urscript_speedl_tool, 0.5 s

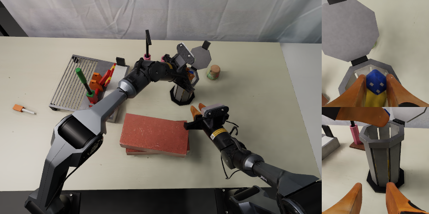R 166 705 318, -35 40 85, 94 15 31, 30. L 137 664 435, 65 65 38, 52 -1 -86, 26. Camera 847, 5 91 41, 100 -5 0

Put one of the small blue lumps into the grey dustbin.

speedl(in_tool([0.002, 0.000, -0.004, 0.00, 0.01, -0.02]), a=5) # right
rq_move(178) # right
speedl(in_tool([-0.011, 0.001, 0.009, 0.00, 0.00, 0.00]), a=5) # left
rq_move(255) # left
